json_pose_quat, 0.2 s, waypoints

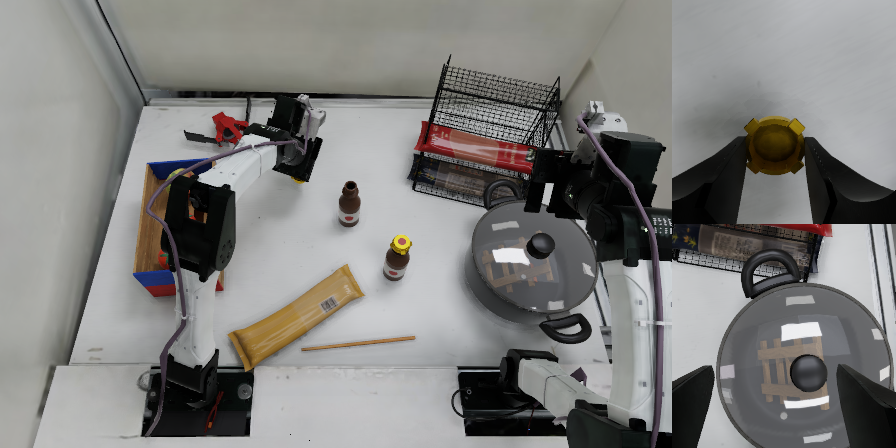R 268 -327 309, 78 -10 -61, -10 -99 2, 79. L 489 125 60, 49 -23 -84, -41 -91 1, 38. Camera -155 46 951, 49 -1 -87, 0 -100 1
{"right": {"position": [0.268, -0.327, 0.309], "rotation": [0.032, 0.897, -0.042, 0.439], "gripper": 0.079}, "left": {"position": [0.489, 0.125, 0.060], "rotation": [0.063, 0.938, -0.199, 0.277], "gripper": 0.038}}

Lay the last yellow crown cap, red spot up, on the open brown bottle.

{"right": {"position": [0.267, -0.322, 0.308], "rotation": [0.020, 0.899, -0.045, 0.434], "gripper": 0.055}, "left": {"position": [0.486, 0.122, 0.082], "rotation": [0.077, 0.931, -0.195, 0.298], "gripper": 0.032}}
